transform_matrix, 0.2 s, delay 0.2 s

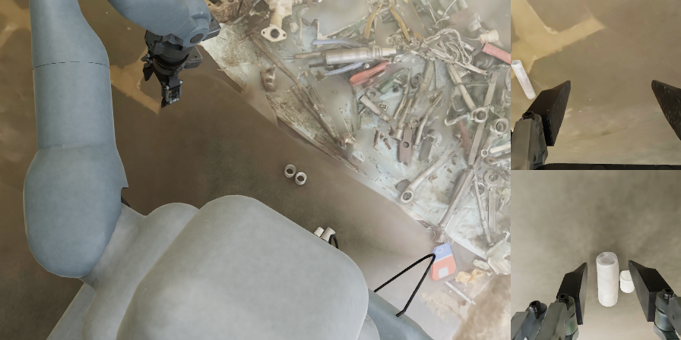R 195 -76 18, 28 -3 -96, 12 99 1, 38. L 283 398 152, -31 17 -94, -46 -89 0, 69. Camera 55 8 1467, 15 9 -99, 52 -85 0
right matrix: -0.954 0.116 0.278 0.195 0.113 0.993 -0.027 -0.076 -0.279 0.005 -0.960 0.018; gripper: 0.038
left matrix: 0.830 -0.462 -0.312 0.283 -0.431 -0.887 0.167 0.398 -0.354 -0.005 -0.935 0.152; gripper: 0.069

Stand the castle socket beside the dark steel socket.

right matrix: -0.953 0.123 0.277 0.194 0.118 0.992 -0.037 -0.076 -0.279 -0.002 -0.960 0.015; gripper: 0.000
left matrix: 0.830 -0.462 -0.313 0.283 -0.431 -0.887 0.167 0.398 -0.355 -0.004 -0.935 0.152; gripper: 0.070
